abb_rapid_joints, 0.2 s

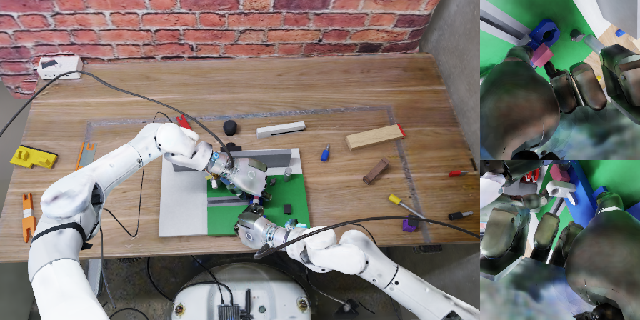R joints -58 -52 -32 -136 -105 36 15, 395 -42 56, 49 -8 -87, -17 -99 -1, 46, tips 39 -133 242, 41 -190 243, 32 -140 150, 53 -143 142, 67 -149 120. L joints -13 31 90 -72 70 -51 26, 457 -46 69, -1 -17 -99, -7 -98 17, 26, tips -6 148 237, -6 183 235, 4 149 142, 22 154 132, 41 162 118. Camera 0 22 1123, 48 -2 -88, -5 -100 0
T_ROB_R: MoveAbsJ [-57.8,-52.4,-31.8,-136.4,-105.2,36.1,14.7], vmax, fine, tool0;
T_ROB_R: g_MoveTo 45.6;
T_ROB_R: Set_thumb [39.1,-133.1,242.2];
T_ROB_R: Set_index [40.7,-189.7,242.7];
T_ROB_R: Set_middle [31.6,-140.3,150.0];
T_ROB_R: Set_ring [53.2,-143.4,142.3];
T_ROB_R: Set_little [67.0,-149.2,119.7];
T_ROB_L: MoveAbsJ [-13.2,31.4,90.2,-71.6,70.2,-51.2,26.2], vmax, fine, tool0;
T_ROB_L: g_MoveTo 26.0;
T_ROB_L: Set_thumb [-5.9,147.8,237.0];
T_ROB_L: Set_index [-5.5,183.2,235.0];
T_ROB_L: Set_middle [4.1,149.1,142.0];
T_ROB_L: Set_ring [22.1,153.5,132.4];
T_ROB_L: Set_little [40.8,162.1,118.0];

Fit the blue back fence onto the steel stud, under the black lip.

T_ROB_R: g_MoveTo 48.5;
T_ROB_R: Set_thumb [39.2,-133.4,242.1];
T_ROB_R: Set_index [40.8,-189.4,242.6];
T_ROB_L: MoveAbsJ [-14.6,32.9,89.3,-74.1,67.8,-52.4,23.9], vmax, fine, tool0;
T_ROB_L: g_MoveTo 28.8;
T_ROB_L: Set_index [-5.4,182.6,234.8];
